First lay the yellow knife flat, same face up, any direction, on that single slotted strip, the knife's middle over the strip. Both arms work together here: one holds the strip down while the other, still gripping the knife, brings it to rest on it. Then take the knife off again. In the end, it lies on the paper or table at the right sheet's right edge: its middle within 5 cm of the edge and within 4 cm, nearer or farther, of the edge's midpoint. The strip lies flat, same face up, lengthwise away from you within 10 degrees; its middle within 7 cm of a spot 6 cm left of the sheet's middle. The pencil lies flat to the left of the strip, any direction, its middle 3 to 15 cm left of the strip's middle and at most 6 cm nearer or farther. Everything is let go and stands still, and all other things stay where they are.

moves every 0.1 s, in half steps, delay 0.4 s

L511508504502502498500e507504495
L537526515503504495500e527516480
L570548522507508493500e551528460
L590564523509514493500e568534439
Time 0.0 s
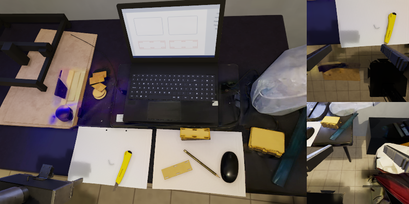C564 R602663224509561579599500488092e602644098 L408665271503595530599501484092e393649213

L598570522511514494500e578530428
L598564518514514496500e580524424
L587554512514514498500e572516427
L568538506512510500500e558508441
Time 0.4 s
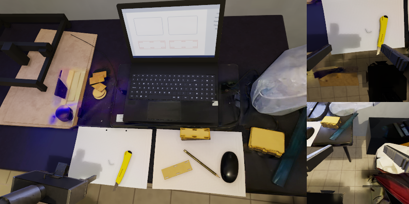C564 R602663224509561579599500488092e602644098 L419672275509594534598498478092e400653207

L539522502508506501500e535502464
L512508502e512500488
hold
hold
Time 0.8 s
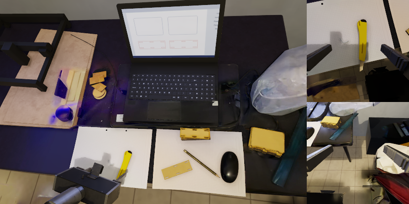C564 R602663224509561579599500488092e602644098 L439685278516589542595499468092e415657192

hold
hold
hold
hold
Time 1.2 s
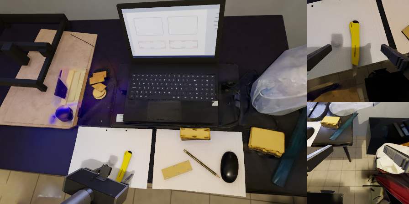C564 R602663224509561579599500488092e602644099 L442687278517588544594499466092e419658188

R496504503e498502502
R486512512499496504500e498510512
R467522523497492510500e494520525
R449532536498488514500e489526536
R432538548498484516500e489532548
R411542558499480518500e487536563
R391540567499474520500e485538575
R373534569497470523500e483538589
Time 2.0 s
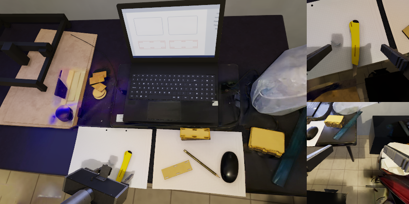C564 R597667228503562578600506492092e601647103 L442687278517588544594499466092e419658188

R353526572499464520500e483536602
R341518572501460518500e482530610
R334512565500456514500e481522618
R330504555501452510500e482512624
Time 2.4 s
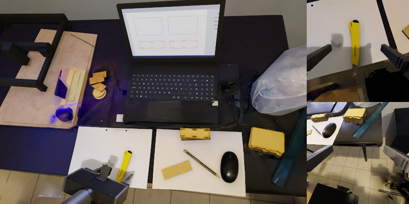C564 R575676240480562575598520509092e598654117 L442687278516588544594499466092e419658188

R331500547503452506500e483502630
R340500540502452500500e483490630
R357500531503452493500e481478630
R378504526504454489500e484468624
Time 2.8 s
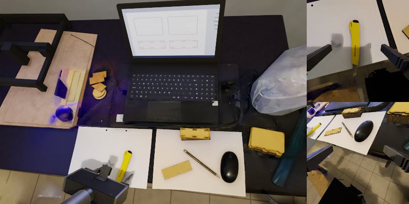C564 R540681255450559563586532539092e594660141 L442687278516588544594499466092e419658188

R403510524506458485500e485458617
R427512527506462483500e486450609
R450516532507468479500e485444601
R471516537509474476500e485440591
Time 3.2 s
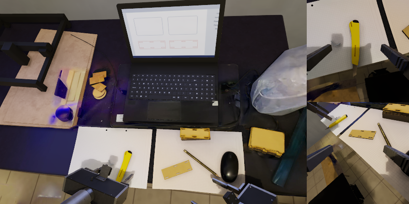C564 R507682262431559542567530568092e590657169 L442687278516588544594499466092e419658188

R490512542507478477500e486438581
R507508547507482477500e486438571
R517504550507488479500e488442558
R521500547507492481500e491450546
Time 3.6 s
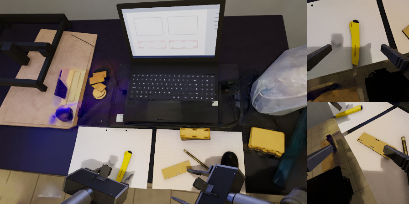C564 R493686268431568525549518585092e587646191 L442687278516588544594499466092e419658188

R520496541508494485500e493458535
R519494532504496489500e496470525
R511496519503498493500e496482513
R503498506e499494504
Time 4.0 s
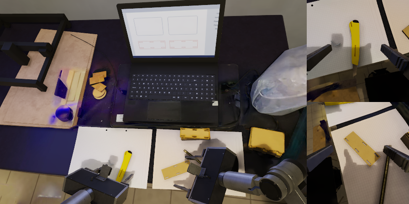C564 R495688278441578521541506591092e584634206 L442687278516588544594499466092e419658188

hold
hold
hold
hold
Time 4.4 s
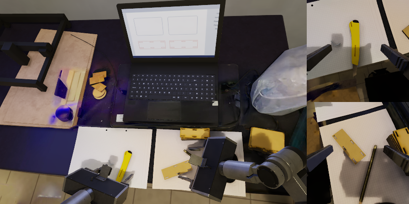C564 R498688283446581522538500592092e583628211 L442687278516588544594499466092e419658188

R500508500500500500460 L500506500500500500460
R500512498500500500460 L498512500500500500460
R500510498500500500460 L498510500500500500460
R500510500500500500460e486510490 L498512500500500500468
R500510498500500500460e484512488 L498512500500500500481
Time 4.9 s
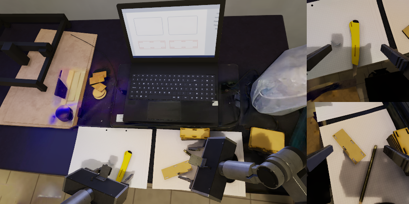C564 R498688283446581522538500592087e583628210 L442687278516588544594499466087e419658188

R499510496498500500465 L498510498500498500493
R500506498500500500478 L500508500
R500506500500500500491 L500508500
R500508500 L500508500
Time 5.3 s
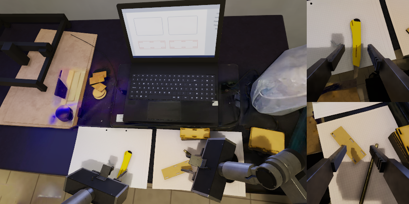C564 R498690283446581523538499592036e582630209 L442689279516588544594500466041e418658187

R500506500 L500508500
R500506500e487508492 L500506500
R500506500e486510490 L500506500
R498504498 L500506500
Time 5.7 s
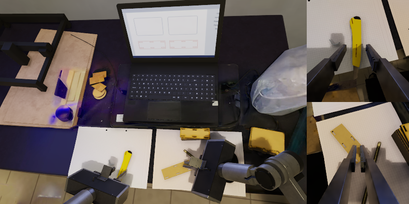C564 R498692283446581522538500592006e581631208 L442691279516588544594500467036e418658186

R500504500 L500504500
L500504498
R500504500 L500506498
R500504500 L500506500
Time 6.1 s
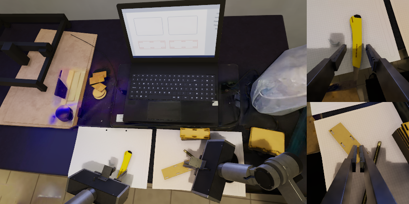C564 R498693283446581522538500592005e579632207 L442692279516588544594500467036e418658185

R500504500 L500504500
R500504500e489506492 L500504500
R500504500e487506492 L500506500
R498504498 L500506500
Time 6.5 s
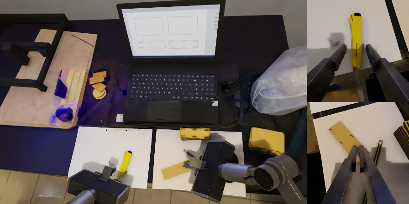C564 R498694283446581522538500592005e578632207 L441693279516588544594500467036e417659184

R500504500 L500504500
R500504500 L500504500
R500504500 L500504500
hold
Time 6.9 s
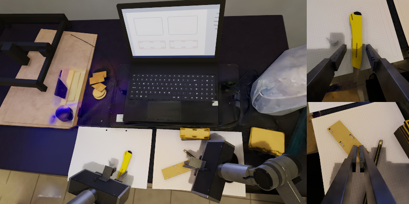C564 R498695283446581522538500592005e577633206 L441694279516588544594500467036e417659184

hold
hold
hold
R500502500 L500502500
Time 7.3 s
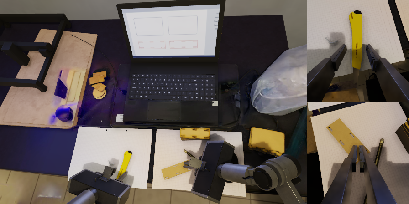C564 R498696283446582522538500592005e577633206 L441695279516588544594500467036e417659184

R500504500 L502504498
R500504500 L502504500
R498504500 L502504500
R498504500 L500504500
R500504502 L500506500
R500504502 L502504500
R500504500 L502504500
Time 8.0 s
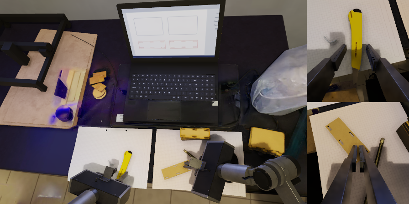C564 R498697283446582522538500592005e576633206 L442696279516588544594500467036e417659183

Re491504493 L500502500500500500472
Re491504493 L500500498500500500472
L500500498500500500483
L500502500500502500489
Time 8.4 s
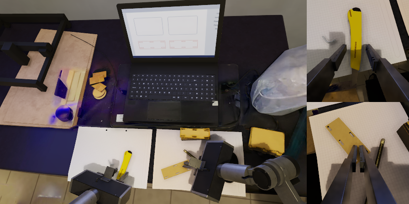C564 R497697283446581522538501592005e576633206 L442697279516588544594500467036e417659183

L500502500498502500489
L500500500500500500490
hold
hold
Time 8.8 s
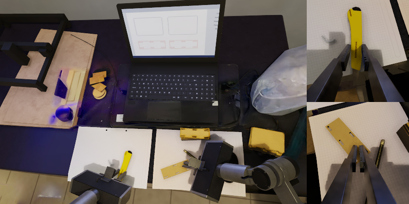C564 R497697283446581522538500592005e575634205 L442697279516588544594500467020e417659183

hold
hold
L500488500
L500478500
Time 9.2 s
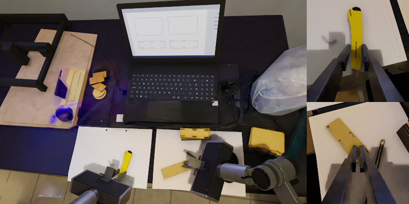C564 R497697283446581522538500592005e575634205 L442697279516588544594500467020e417659183

R500502500 L506478501500514500490
R500504500 L512478500500528500490
L516484500500532500490
L523492503500532500490
L525496502500532500490
